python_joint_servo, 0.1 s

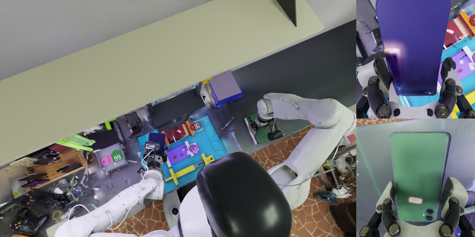R joints 54 -43 -100 -103 -134 -8 -45, 238 -440 44, -31 3 -95, 9 100 0, 86. L joints -6 -28 35 -140 6 52 -4, 365 131 153, 72 -33 -61, -47 -88 -8, 88. Camera 190 89 1228, 24 -11 -96, -41 -91 0
right.servo_j([0.935, -0.747, -1.739, -1.800, -2.332, -0.146, -0.793])
right.gripper.move(0.086)
left.servo_j([-0.107, -0.487, 0.616, -2.438, 0.108, 0.900, -0.077])
left.gripper.move(0.088)

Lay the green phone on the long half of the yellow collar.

right.servo_j([1.036, -0.768, -1.784, -1.838, -2.325, -0.144, -0.831])
right.gripper.move(0.067)
left.servo_j([0.118, -0.484, 0.449, -2.340, -0.036, 0.998, 0.226])
left.gripper.move(0.069)
